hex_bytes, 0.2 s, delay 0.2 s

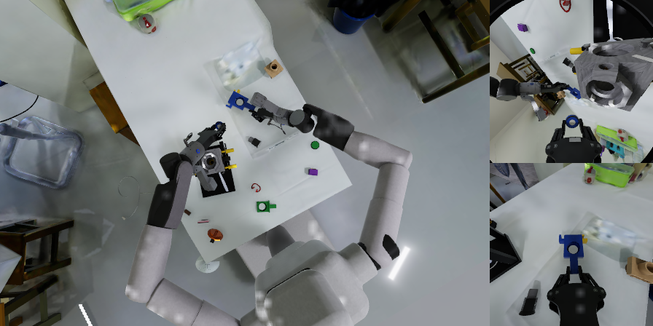R 26 1256 290, -63 70 33, 47 0 89, 20. L -102 1083 183, 40 69 61, -87 48 3, 35. Camera 1318, -1 100 5, 100 1 0

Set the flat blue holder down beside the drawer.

7BD75F7918647EE790FFF8877EC7687C786E859FFF
